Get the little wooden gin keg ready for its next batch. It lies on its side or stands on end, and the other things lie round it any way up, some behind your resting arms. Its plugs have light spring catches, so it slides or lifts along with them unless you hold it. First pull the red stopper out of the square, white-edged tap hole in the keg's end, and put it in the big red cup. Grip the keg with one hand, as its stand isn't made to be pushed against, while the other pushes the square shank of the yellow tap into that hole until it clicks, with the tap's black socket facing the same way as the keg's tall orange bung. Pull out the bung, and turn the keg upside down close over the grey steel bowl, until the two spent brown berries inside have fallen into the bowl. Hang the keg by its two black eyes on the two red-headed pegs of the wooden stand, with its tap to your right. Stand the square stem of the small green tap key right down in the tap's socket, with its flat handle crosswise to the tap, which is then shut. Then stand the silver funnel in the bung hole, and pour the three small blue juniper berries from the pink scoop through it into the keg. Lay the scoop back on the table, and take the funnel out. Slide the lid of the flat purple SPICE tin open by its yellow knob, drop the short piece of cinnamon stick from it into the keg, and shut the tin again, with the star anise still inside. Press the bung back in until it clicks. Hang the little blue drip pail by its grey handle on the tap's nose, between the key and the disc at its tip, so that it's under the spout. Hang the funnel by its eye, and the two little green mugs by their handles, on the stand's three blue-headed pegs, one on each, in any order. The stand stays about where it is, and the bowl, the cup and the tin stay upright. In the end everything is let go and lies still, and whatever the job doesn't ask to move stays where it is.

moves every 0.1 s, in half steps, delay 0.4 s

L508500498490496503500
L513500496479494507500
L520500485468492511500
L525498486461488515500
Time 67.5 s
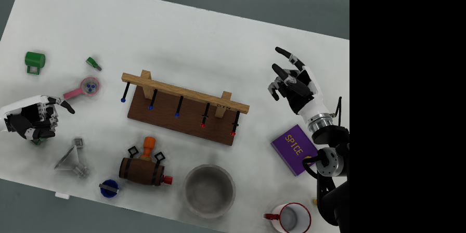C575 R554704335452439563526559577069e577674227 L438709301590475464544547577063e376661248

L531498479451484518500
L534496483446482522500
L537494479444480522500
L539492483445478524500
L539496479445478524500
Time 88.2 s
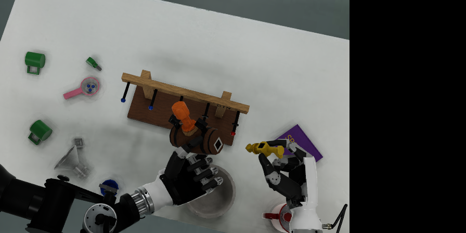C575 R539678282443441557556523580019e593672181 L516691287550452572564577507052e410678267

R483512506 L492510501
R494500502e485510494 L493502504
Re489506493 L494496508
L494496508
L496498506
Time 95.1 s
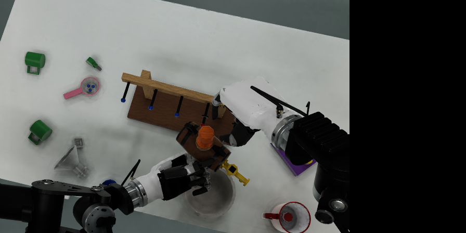C575 R518672290433569471468509594033e592640226 L518696281581448525540582541052e405682261

R500496500
R501496502
hold
hold
hold
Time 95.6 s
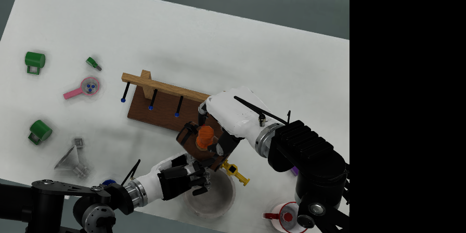C575 R514677288433567469467510594039e591640227 L518696281581448525540582541052e405682261

hold
R501498502500500500460
R500498500500500500460
R500500500500500500479
R500500500500500500479
R500500500500500500479
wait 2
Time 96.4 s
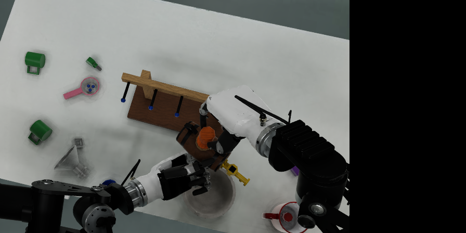C575 R514677288433568469467510594026e591639227 L518696281581448525540582542052e405682261

hold
hold
L500500500500500500515
L500500500500500500515
L500500500500500500511
L500500500500500500505
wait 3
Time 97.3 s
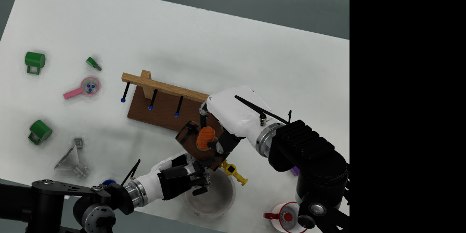C575 R514677288433568469467510594026e591639227 L518695281581448525540582542055e405682261

hold
hold
L493514484
L483528466
L469536468503504503500
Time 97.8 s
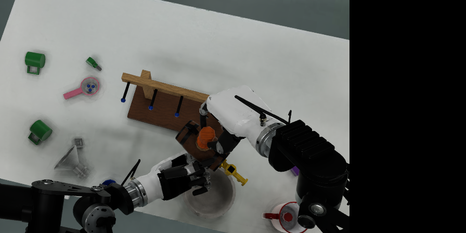C575 R514677288433568469467510594026e591639227 L518695281581448525540582542056e404682261

R499500498e503476495 L459534478507506508500
R502502493e507472489 L437536501520512517500e442460498
R503498491504498501490 L420534513533522523500e431432508
R504508480507496502490 L414532539541528529500
R506514473507494502490 L421516555549532528500
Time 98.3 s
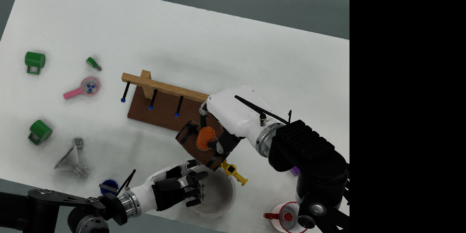C575 R514677288433567469467510594026e591639226 L514700274582448522540581542056e401681259

R507514468506494500490e518488471 L443500563552532523500
R505514471507496502490e517484469 L464490562548530518500
R505510477506496500490 L491482549543526509500
R505508482504498501490 L508480537535522503500
R503506489 L523480520525518498500
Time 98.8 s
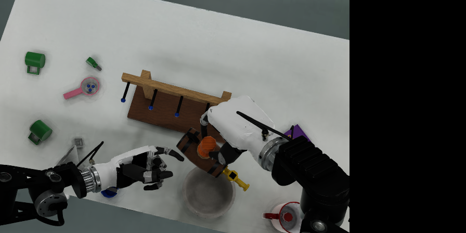C575 R514678284434568470464506593026e594637223 L498706277591461488539573556056e388666262

R502506493 L530482509520512496500
R501502496 L520490502510506497500
L507496502
L501498504
L501498504
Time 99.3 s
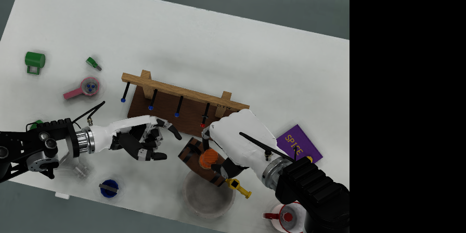C575 R515680279434570472461501592026e597636217 L497702287587478455549554569056e390657268

hold
hold
hold
hold
hold
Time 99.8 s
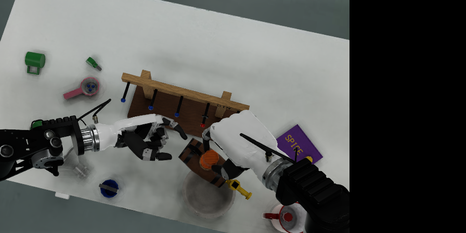C575 R516680278434570472461501592026e597636217 L499701287586478453551551569056e392658269

hold
L513494494504502505500
L527488487510504511500
L534482483509504508500
L530486482
L517494488
L506496494
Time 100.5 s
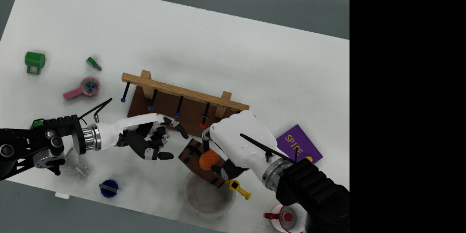C575 R515680278434569472461501592026e597635217 L500701287586482453549552570056e393657270

hold
hold
hold
L499500498500500500460
L500500500500500500460
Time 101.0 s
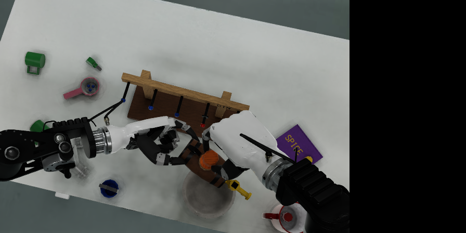C575 R515680278434569472461501592026e597635217 L505699285586486451549551571056e395656271

L500500500500500500460
L500500500500500500460
L500500500500500500460
hold
hold
hold
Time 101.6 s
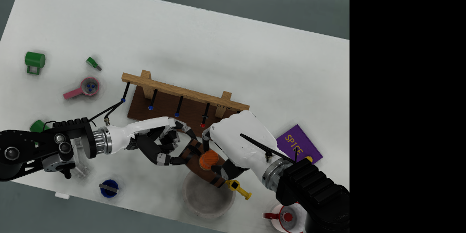C575 R515680278434569472461501592026e597635217 L505699285586485451549551571050e395656271

hold
R500488500
R502474499
R504460501
R504454501
R519448506502498499490
R534444514504496501490
R553468514 L500506494484494501490
R568496507 L502514487469490502490
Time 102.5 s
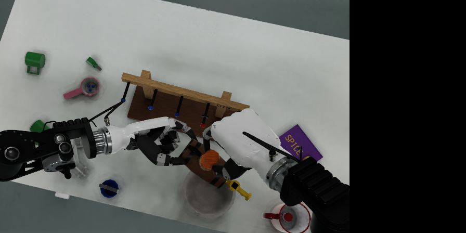C575 R515675278434569471461501592026e597633216 L505699285586485451549551571050e395656271

R575542499497504497490 L504522473453486505490
R576574494497506497490 L507524468443480506490
R572598487495508497490 L508526461439478507490
R569606486494510496490 L508528460435476508490
R564616483492510496490 L508526460435474508490
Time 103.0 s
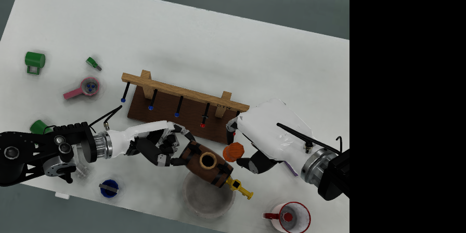C575 R526668279434569471458499591026e600630208 L505701284589480459544563564050e394658271

R561622482495510497490 L508526461438474510490
R559626481495510497490 L508526461438474510490
R556626479493510498490 L508524461437474508490
R547616483493508498490 L508524461442476508490
R539608485496508499490 L507524464444476508490
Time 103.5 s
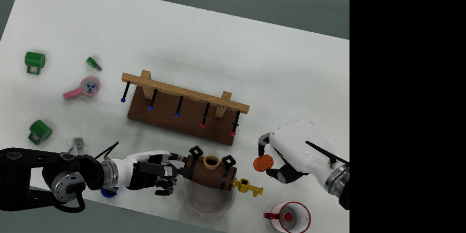C575 R542689277434571474463501593026e603634199 L506707277596473494527591531050e394663268

R529590491497506499490 L507522464444476508490
R522578491496504499490 L507524464446476507490e519524494
R509558495 L508520468454480507490e518512503
R503546495 L509510482464484505490
R497526497 L508508485472488503490
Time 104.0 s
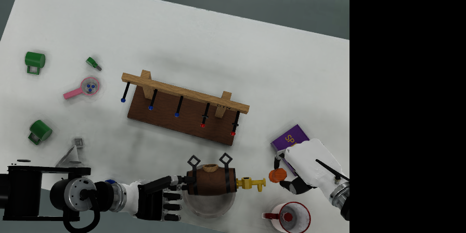C575 R556721274434572478472503596026e603644198 L508714269594492533516596478050e397673263

R499510496 L503512484476492504490e509496510
L501506491488496502490e507488515
L502496508
L501498504
hold
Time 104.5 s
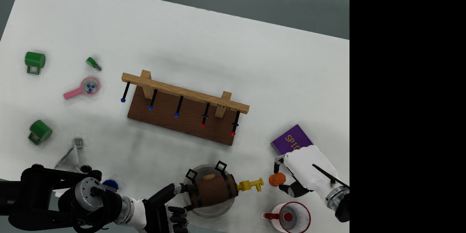C575 R558732274433571478473504596026e602650200 L509719262588513547516582446050e400678262

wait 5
R500512500501502502490
R499520498
R497514499
R496504501
hold
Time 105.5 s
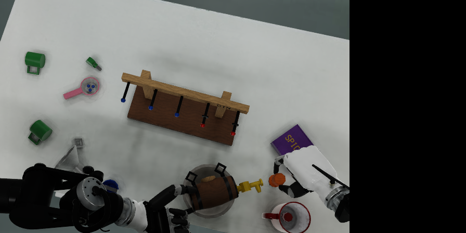C575 R559732274433571478473504596026e602650200 L509719262587514547517581444050e401677263

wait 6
R500500500501500502524 L501504497489496491490
R502500499501500502524 L503508497478492484490
R499500498500500500513 L498518494466486480490e484498489
R500500500500500500505 L498518494460484473490e484504484
R514484504 L498514501464484474490
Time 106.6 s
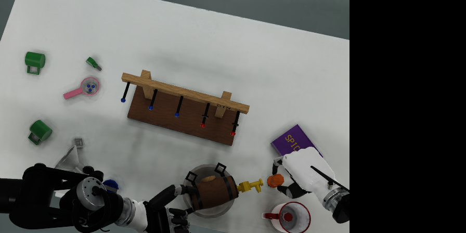C575 R558735273433571479473504596026e601651200 L510719262587513547519580443050e400677263

R528470510 L497518497465486478490
R533468512 L499508496461494483490
R528474510 L497498499456500487490
R516486505 L499490503449502485490
R508494504 L499488504442504483490
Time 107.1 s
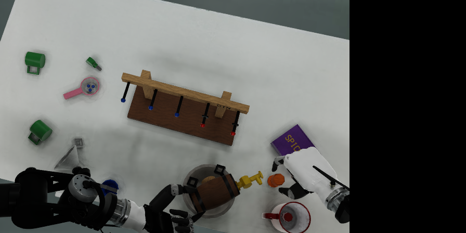C575 R560733273432570478473504596038e602651200 L510721261584509554541554426050e398679259

L500488506442502490490
L502490508444500495490e516496518
L503490503453500498490e513492519
L502490508465498501490
L501492502471498501490
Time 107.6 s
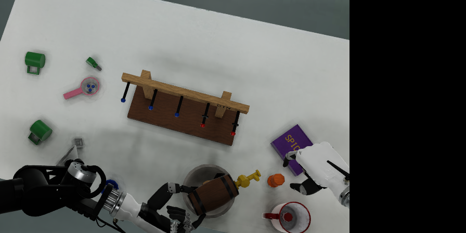C575 R564729275432571478473504596038e602648199 L510719260586522546546508411050e399681258

L500496500477500501490
L500498500489500499490e506492511
Le504492511
L502496506
L501498504
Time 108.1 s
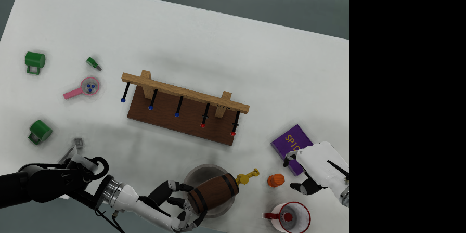C575 R564729275432570478473504596038e602648199 L510717261586537536547475415050e401680261

hold
hold
hold
L497488509512504498490
L495474523527510498490
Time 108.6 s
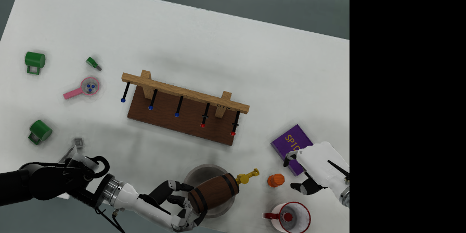C575 R564729275432570479473504596038e602648199 L510717262586538535547473416050e402679262

L495472531544510498490
L496476527556510498490
L495480523561510501490e493454530
L495482523564510502490e491450530
L497484524568508503490
L496488520568508503490
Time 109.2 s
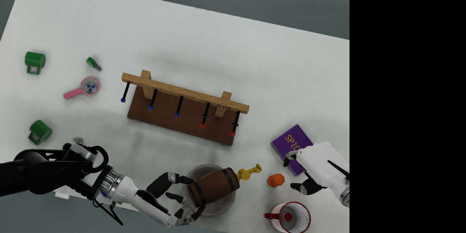C575 R564729275432570479473504596038e602648199 L509714265588528537541493409050e401675265

L495490516566508504490
L497492518566508504490
L497494516564508502490
L499492515564508502490
L499496515566508504490
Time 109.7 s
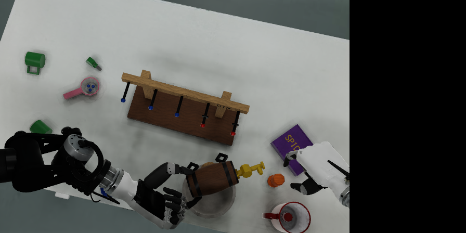C575 R564729275432570479473504596038e602648199 L508712269591509540533543416050e399666270

L499496515566508502490
L499496515564508502490
L501498515564508502490
L501500516564510502490
L501504516564510502490
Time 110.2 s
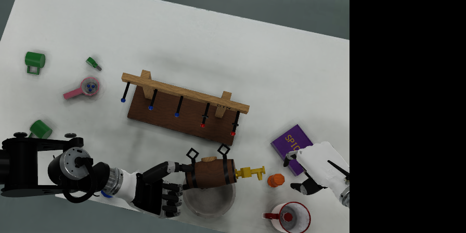C575 R564729275432570479473504596038e602648199 L507712273594488531524589460050e398661272

L504504518564508502490
L504506518564508502490
L506510523563508500490
L505514530563508500490
L505520530559506500490
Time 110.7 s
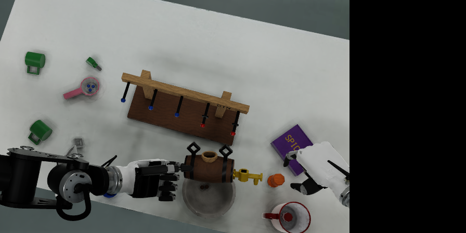C575 R564729275432570479473504596039e602648199 L506714278597478511519597517050e400661273

L509524533554504499490
L510528537539502498490
L511528541525500494490e517542482
L512516538513500496490e510532484
L508514531
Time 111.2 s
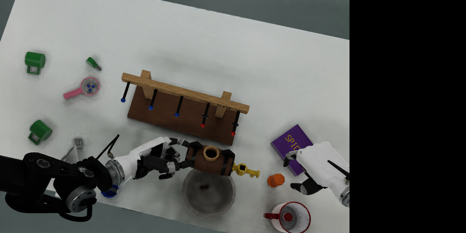C575 R564729275432570479473504596039e602648199 L507718285597479491521572566050e404665274

L506500519
L502496508
hold
hold
hold
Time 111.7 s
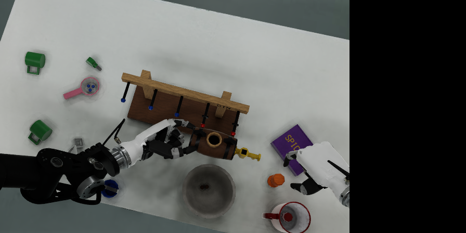C575 R564729275432570479473504596039e602648199 L510723295597479488523560577050e409671272

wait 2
L504496505
L508496510500498500490
L507498515
L506500517
L504500520
L506498519e501508496
L506500517e501508496
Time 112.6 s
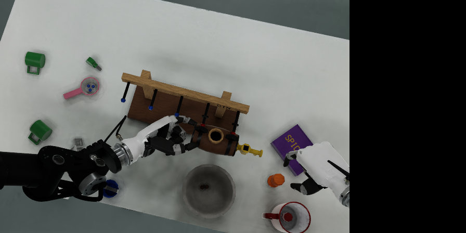C575 R564729275432570479473504596039e602648199 L511722297597479488522559577050e409671272

L504502513
L502508508
L501510504
L500506500
L498504501
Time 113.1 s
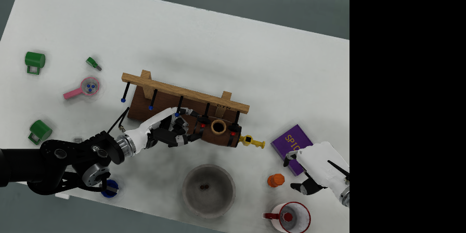C575 R564729275432570479473504596039e602648199 L512722301597479488522559577050e410671272

L498504501
L498504501
L496504501
L496504501
hold
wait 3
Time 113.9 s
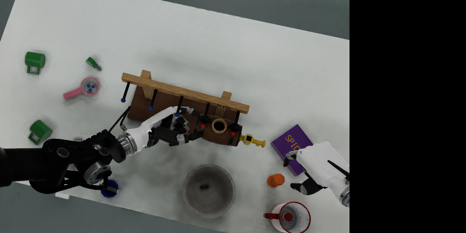C575 R564729275432570479473504596039e602648199 L512723302597478488523559577050e411672272

L500500500500500500517
L500500500500500500517
L500500500500500500513
L502500499500500500505
hold
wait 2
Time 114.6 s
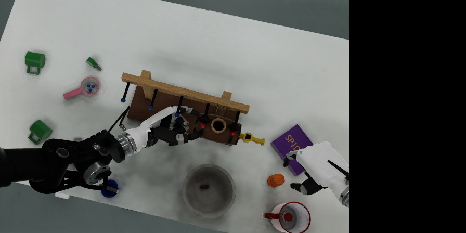C575 R564729275432570479473504596039e602648199 L512723302597479488522559577055e411672272

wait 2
L475504502
L451510505
L429516502506504511500
L420514499513510521500
L404506504524518534500
L394504509531522544500
L395500528537522549500
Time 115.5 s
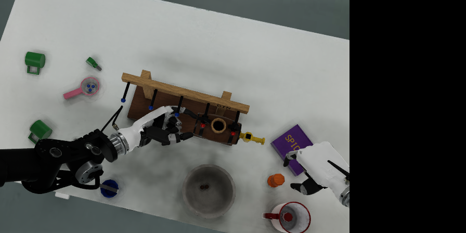C575 R564729275432570479473504596039e602648199 L508724303597478488523559577056e409671272

L402498536540524550500
L417496548541524550500e477432499
L428496555541524550500e487442500
L435500559540522550500
L445498564541522550500
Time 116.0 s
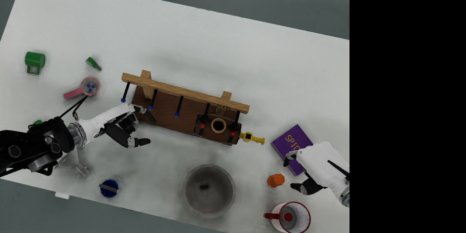C575 R564729275432570479473504596039e602648199 L481729302592521468519547586056e396653273

L458496571541524550500
L462498571540524550500
L471498573540526550500
L474500574540526550500
L480500574540526550500
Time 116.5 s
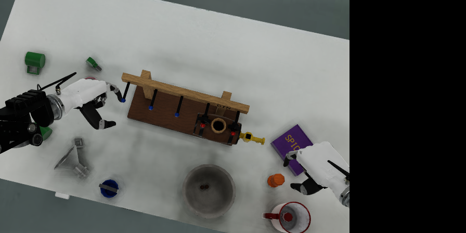C575 R564729275432570479473504596039e602648199 L462731315561572467523523594056e396640275

L481502571538526551500
L486502566534528548500
L487502563532526546500
L490502552525522538500
L494502540521518531500e532518507
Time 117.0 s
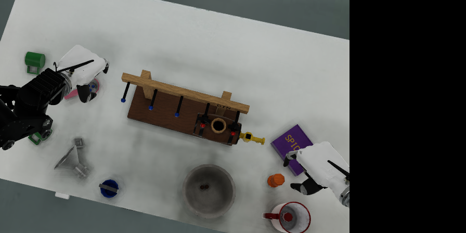C575 R564729275432570479473504596039e602648199 L452732334512599490538504592056e408634280

L493502532516514524500e520518504
L490508522513510519500
L493506511508506510500
hold
hold
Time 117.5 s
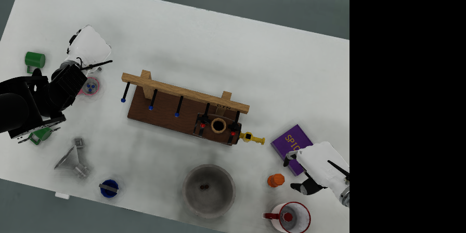C575 R564729275432570479473504596039e602648199 L448733348477596516556500583056e419636284

hold
hold
L498508501501500502471
L498514501501500502471
L500518500498498501488
L500520500
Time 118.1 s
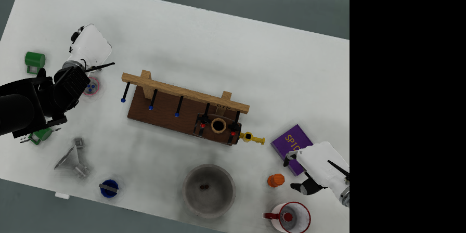C575 R564729275432570479473504596039e602648199 L447734350472594521559499581056e421638284

L502520499
L501520497
L501528497
L501536497
L503526497
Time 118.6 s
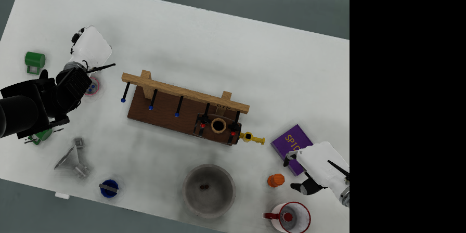C575 R564729275432570479473504596039e602648199 L447737350471593521558500582032e422642284

L503510497
hold
hold
hold
L502500499500500500469
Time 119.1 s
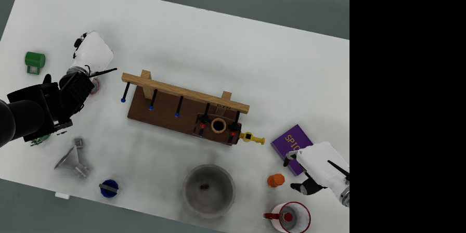C575 R564729275432570479473504596039e602648199 L447743350471593520558500582032e424647284

L500500500500500500469
L500500500500500500493
L500500500500500500493
L500500500500500500493
hold
hold
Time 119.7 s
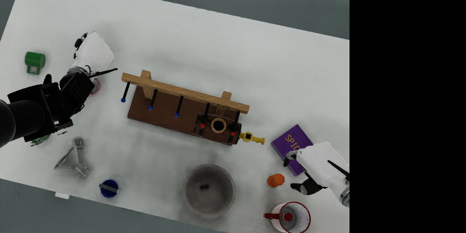C575 R564729275432570479473504596039e602648199 L447743350471593520558500581010e424646284

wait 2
R500500500500500500510 L500476500
R500500500500500500510 L500452500
R491492499494506508506 L498446507
R485484499491510518500 L496456508501498497494
R474472498483516531500 L496464501497500490494
R467464496474524542500 L499466496491502486494
R465460495472528549500 L499450490484504476494
R462460493471528552500 L501436483481506466494
R464462493469526552500 L501422479478504459494
